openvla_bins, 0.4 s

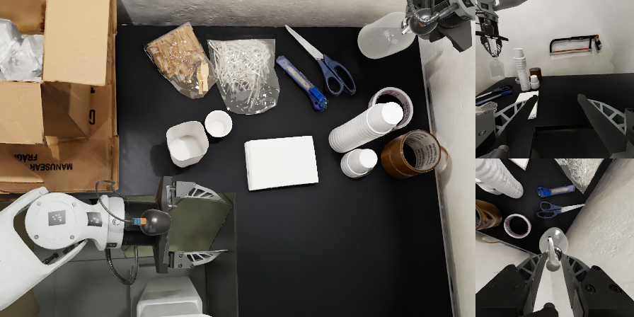R 307 -238 825, -15 -2 99, -51 -85 -10, 26. L -26 109 765, 93 7 37, -1 99 -17, 81. Camera 921, 14 -16 -98

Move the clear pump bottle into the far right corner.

155 130 147 118 140 108 0 128 128 128 128 128 128 254
